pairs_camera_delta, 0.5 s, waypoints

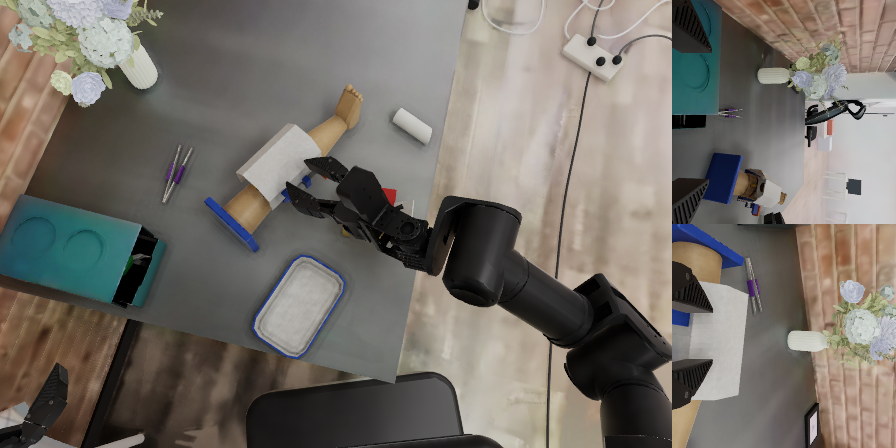R -58 -80 809, -69 -40 60, 61 -77 19, 45. L -424 166 651, 25 -80 55, 97 24 -8, 108. Camera 901, 0 -29 -96

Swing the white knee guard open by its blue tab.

R: position x=-1 y=+37 z=+9 rotation rx=-3.6 ry=+1.3 rz=+4.5 grip=-1
